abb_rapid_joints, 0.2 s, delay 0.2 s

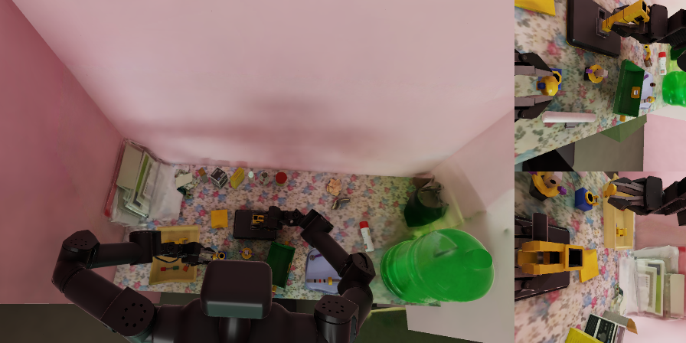R joints -30 -33 63 -71 -22 -7 47, 399 -23 76, 0 87 -50, 100 0 0, 24. L joints -73 66 -136 -108 34 -13 -14, 233 156 88, 0 -75 -66, -100 -1 1, 26. Camera 65 -43 1399, 40 2 -92, 6 -100 1
T_ROB_R: MoveAbsJ [-30.3,-33.3,63.5,-70.6,-22.0,-7.0,47.1], vmax, fine, tool0;
T_ROB_R: g_MoveTo 24.0;
T_ROB_L: MoveAbsJ [-73.4,65.9,-135.9,-108.0,33.8,-13.1,-13.7], vmax, fine, tool0;
T_ROB_L: g_MoveTo 26.1;

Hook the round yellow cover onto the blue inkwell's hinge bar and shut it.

T_ROB_R: MoveAbsJ [-30.3,-33.3,63.4,-70.7,-22.0,-7.0,47.1], vmax, fine, tool0;
T_ROB_R: g_MoveTo 0.0;
T_ROB_L: MoveAbsJ [-62.1,59.3,-132.4,-88.3,37.6,-39.1,-17.2], vmax, fine, tool0;
T_ROB_L: g_MoveTo 0.0;
